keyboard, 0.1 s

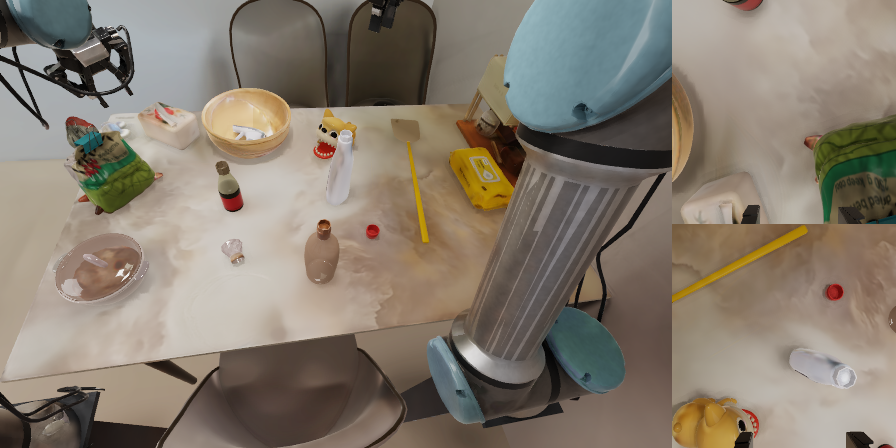R 108 254 663, -11 98 -15, -50 -19 -85, 55. L -418 388 572, -5 97 24, -71 14 -69, 47. Camera 661, 6 81 58, 100 -8 0

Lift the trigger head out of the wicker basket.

R> a4 f1 w3 q1 L> d12 f13 w19 k1 q3 l1 x8
